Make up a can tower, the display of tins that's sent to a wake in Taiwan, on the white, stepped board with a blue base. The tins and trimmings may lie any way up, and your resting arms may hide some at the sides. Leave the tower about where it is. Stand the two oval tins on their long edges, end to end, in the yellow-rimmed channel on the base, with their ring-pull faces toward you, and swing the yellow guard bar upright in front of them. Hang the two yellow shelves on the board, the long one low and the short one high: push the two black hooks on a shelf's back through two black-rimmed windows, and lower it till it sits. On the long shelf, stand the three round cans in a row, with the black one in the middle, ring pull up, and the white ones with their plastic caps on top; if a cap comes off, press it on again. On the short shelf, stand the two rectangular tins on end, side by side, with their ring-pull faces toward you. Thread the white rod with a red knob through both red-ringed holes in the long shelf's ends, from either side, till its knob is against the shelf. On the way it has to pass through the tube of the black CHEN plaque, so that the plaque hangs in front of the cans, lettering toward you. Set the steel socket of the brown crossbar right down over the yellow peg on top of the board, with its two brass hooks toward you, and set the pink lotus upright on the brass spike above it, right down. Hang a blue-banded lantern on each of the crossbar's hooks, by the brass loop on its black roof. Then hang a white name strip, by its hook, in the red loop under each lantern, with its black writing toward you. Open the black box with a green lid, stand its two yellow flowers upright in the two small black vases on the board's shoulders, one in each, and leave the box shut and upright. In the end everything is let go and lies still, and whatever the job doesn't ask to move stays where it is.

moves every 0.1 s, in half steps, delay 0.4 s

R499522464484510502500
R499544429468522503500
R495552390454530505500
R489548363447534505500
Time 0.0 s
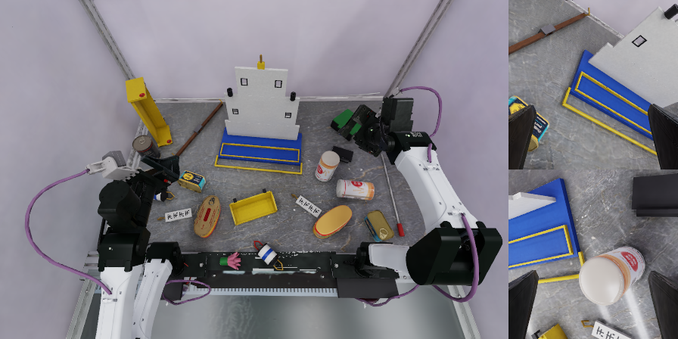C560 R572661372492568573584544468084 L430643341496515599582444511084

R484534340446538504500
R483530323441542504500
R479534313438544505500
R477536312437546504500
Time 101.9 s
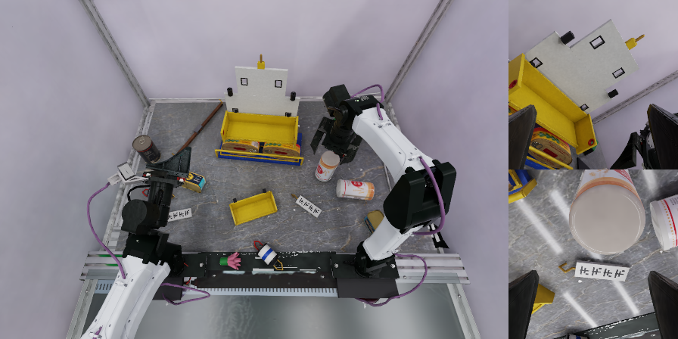C560 R556674361508597523589503454084 L444638346510476597548416474083

R506492496 L498494499
R504494495 L498490499
R502494496 L498490499
L498490499
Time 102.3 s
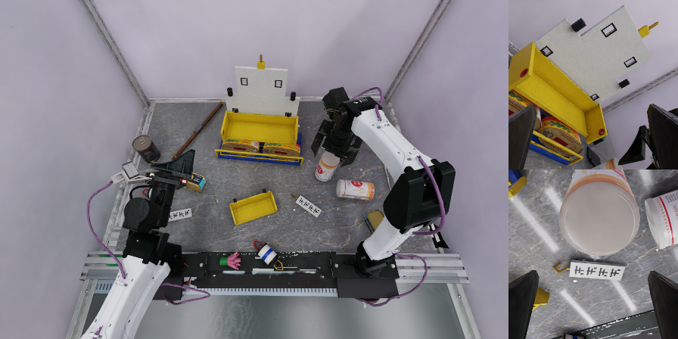C560 R557676360510597521589501454084 L445642346512481597551417477083

L498490499
L498490499
L498490499
L498490499
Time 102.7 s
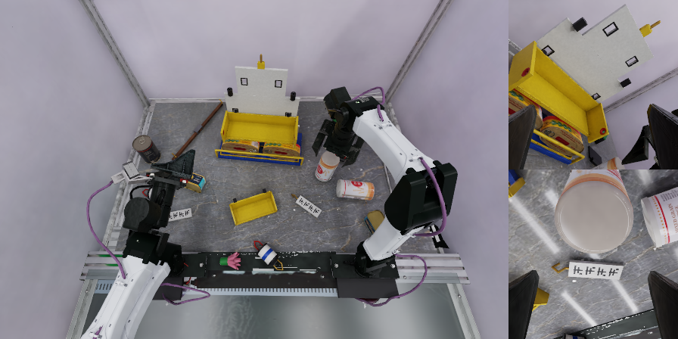C560 R558675360510597521588501453084 L445642346512481597552417477083

R495510511500488504500 L498492499
R494520519499478508500 L498490499
R495538526500478509500 L498492499
R494558532501482507500 L500492500
R491578531499486506500 L500494500
R491586531499490506500 L500496500
R490588533501492507500
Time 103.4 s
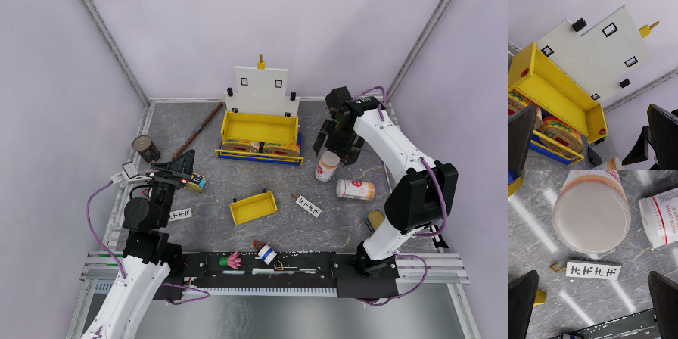C560 R558675360510597522589501455084 L445642346512481597551417477083

R492586533502494505500
R492582532502494505500
R493582530502494505500
R500574520499494502500
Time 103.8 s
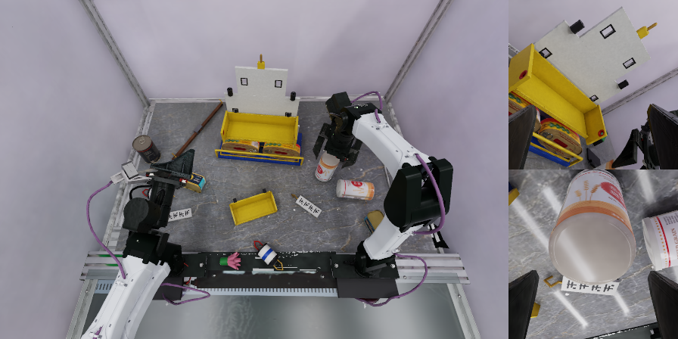C560 R559683362508597521591502458084 L445641346512480597551418476083

R503566512496496498500
R500548509496496498500
R499534508
R499526506
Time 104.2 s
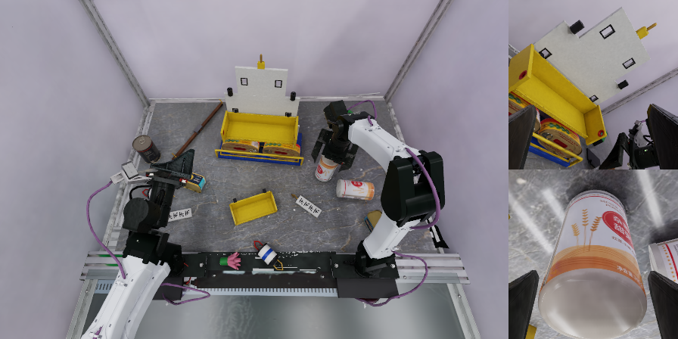C560 R560694364508597521591502458084 L445641346512479597551418476083

R500522504
R498524504
R499524502
R499522502
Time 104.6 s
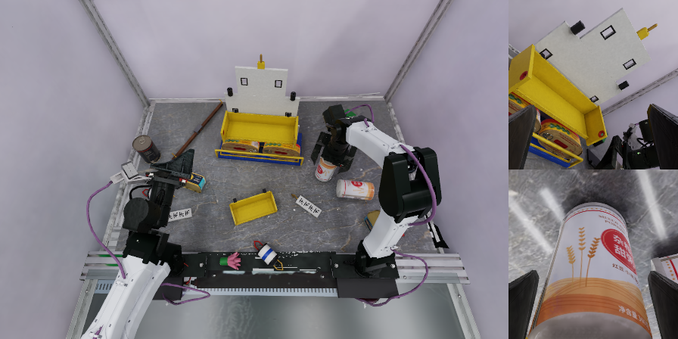C560 R561698365508597521590501457084 L445641346512480597551417477083

R500514500
R499504502
hold
hold
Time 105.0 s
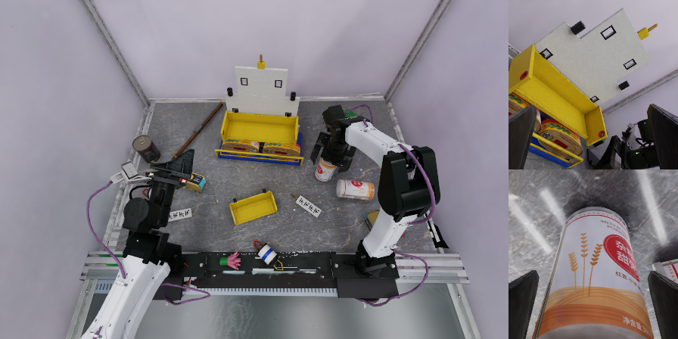C560 R561699366509598520591501458084 L445641346512480597551417477083

R499500502501500503460
R499498502501500503460
R499500502502500501460
R500500500500500500460
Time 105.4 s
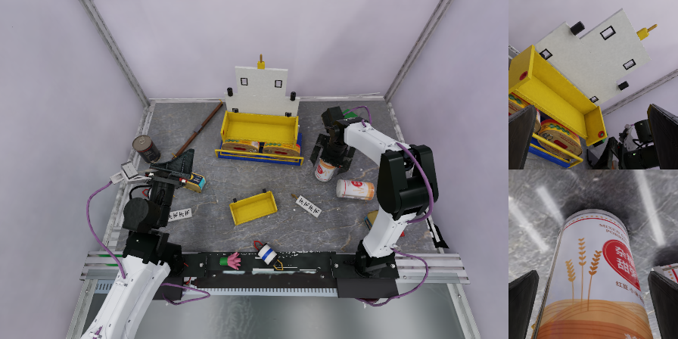C560 R561701365509598519591500459084 L445641346512480597551417477083

R500500500500500500460
R500500500500500500460
R499484502505500502490
R498468504510500502490
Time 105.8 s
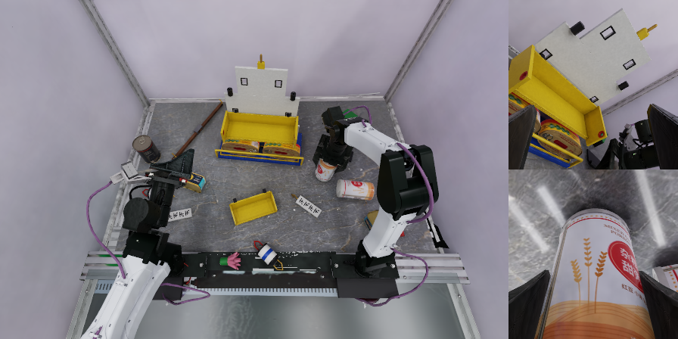C560 R561701366508598520591500460064 L445641346512479597551417477083

R499454506515500505490
R498440510520500505490
R498436510520500505490
R495432515520500505490
R495440515518500504490
R494450513515500505490
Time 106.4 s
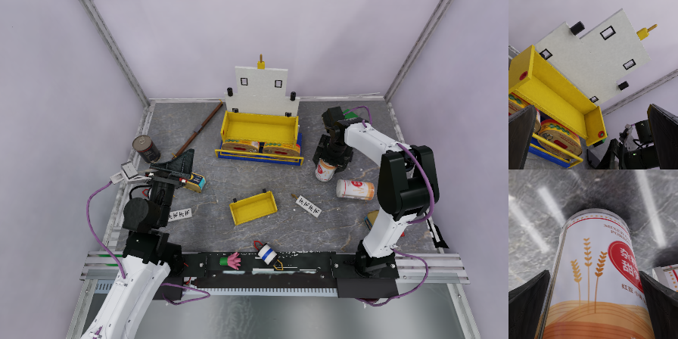C560 R561701365508598520591501459064 L445641346512479597551417477083

R495454511514500504490
R495454511514500504490
R495454511514500504490
R495454511514500504490
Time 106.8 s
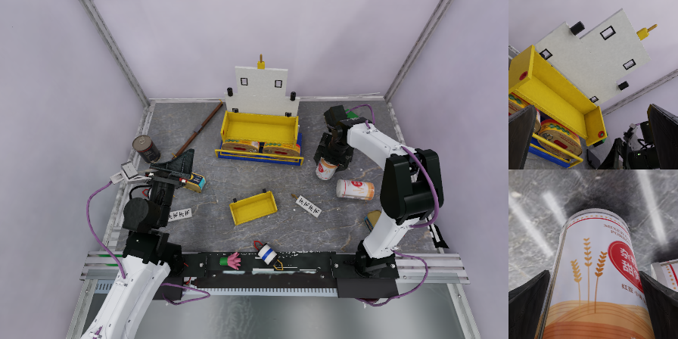C560 R561698366507597524591503459064 L445641346512479597551417477083

R495458511512500503490
R496468509510500502490
R497484507
R498494505
R498496505
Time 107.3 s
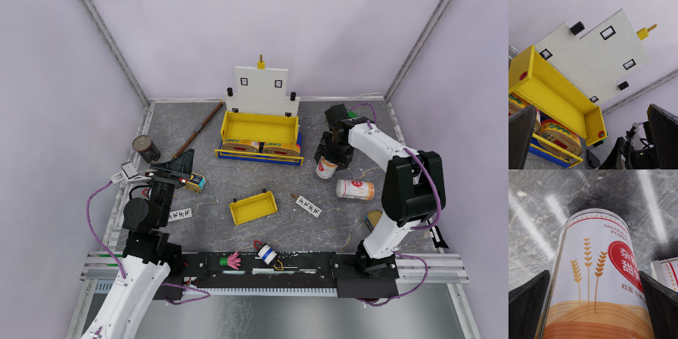C560 R561695366507596527591505460064 L445641346512479597551417477083

R497496507
R497498507
R498500505
R499504502
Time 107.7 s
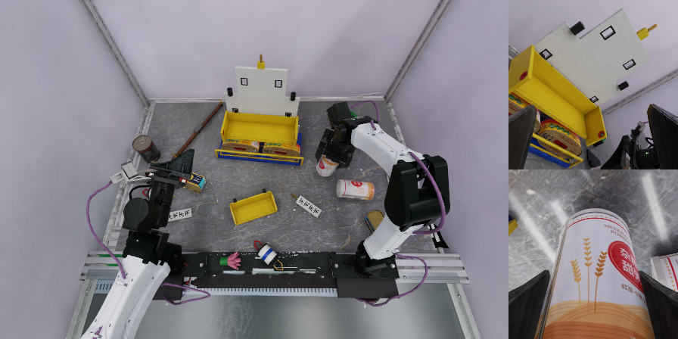C560 R561693366506595529591506460064 L445641346512479597551417477083

R500506500
R500506500
R500506500
R500504500
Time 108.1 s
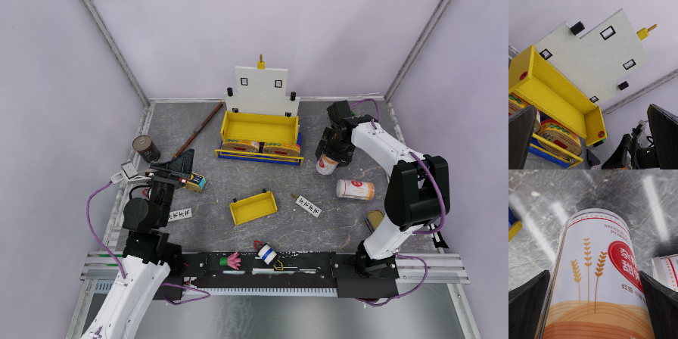C560 R560691367506595530591507460064 L445641346512479597551417477083

R500504500
R500506500
R500504500
R500504500
R480492506513500506490 L521510498488512497500
R460480515527498512490 L542520499475522491500
R448460514546496519490 L564528500464534488500
R436440506558494522490 L580538499456540487500
R431410502574494525490 L589544496447546487500
R426392508584494527490 L595542492443550485500
R424386508590494529490 L598536491442552483500
R422382507592496530490 L600536488442554483500
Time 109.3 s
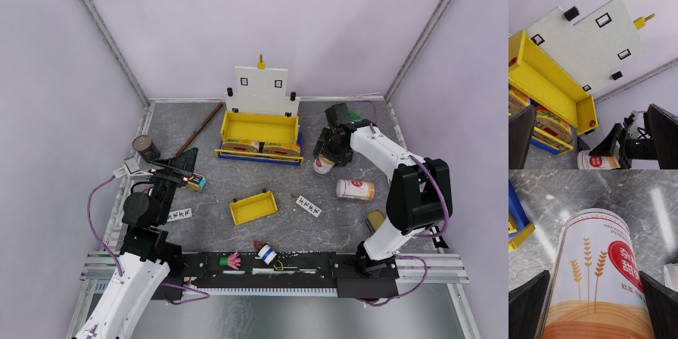C560 R557691367503592538592513462064 L450641347519487597546414479083

R422380502590496534490 L601534484440554482500
R422374498591496537490 L600528482443554481500
R431386493583494531490 L599522479443554481500
R441394491578492526490 L596520477445552482500
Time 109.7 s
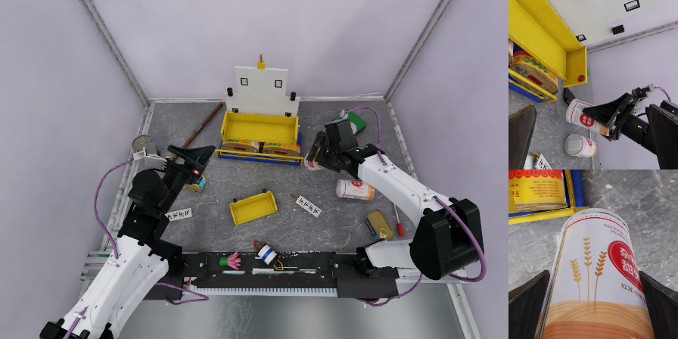C560 R547680363490575566592532477064 L463644348539509591537407493083

R453414492563494522490 L594520476443552481500
R464430493553496519490 L592512476445552480500
R470450493539496515490 L592512476444552479500
R474464490529494513490 L590512475443552481500
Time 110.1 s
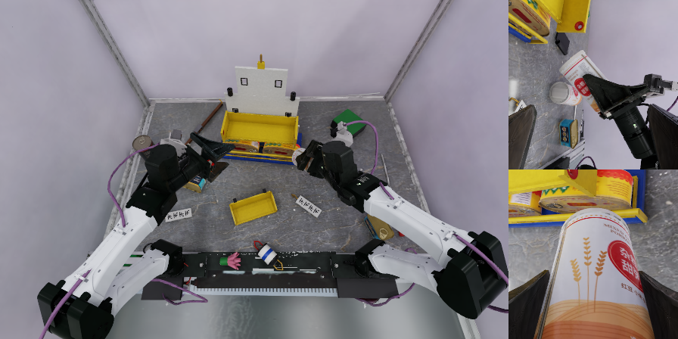C560 R536671357477548585589546498064 L477649350561530574531406513083

R481464498523496512490 L589512472443554481500
R489460504520498513490 L585508472443552481500
R494456508519500515490 L578508474445550482500
R493454510519500515490 L573506474446546483500
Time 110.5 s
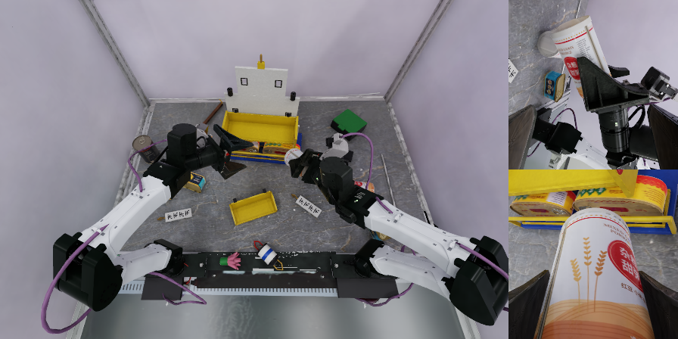C560 R530669354471535589588547510064 L491653351577541549528409531083

R494456508519502515490 L562504475454540486500
R494458508518500514490 L554502474457536487500
R494460508518502514490 L539504480471528491500
R493462510516502514490 L529506489481520494500
